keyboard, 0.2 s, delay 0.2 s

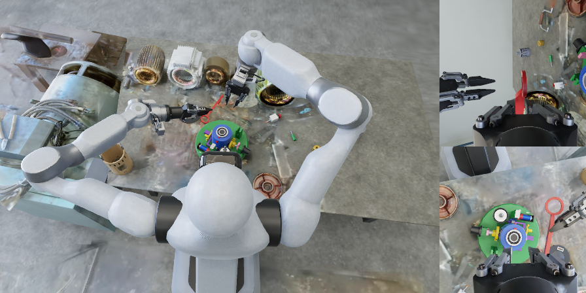R 55 891 659, -21 98 -3, -92 -19 34, 29. L -32 929 655, 92 28 26, -30 96 0, 16. Camera 1291, 1 89 46, 100 -1 0

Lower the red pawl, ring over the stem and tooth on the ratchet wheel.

R> a14 w9 i3 e4 L> x16
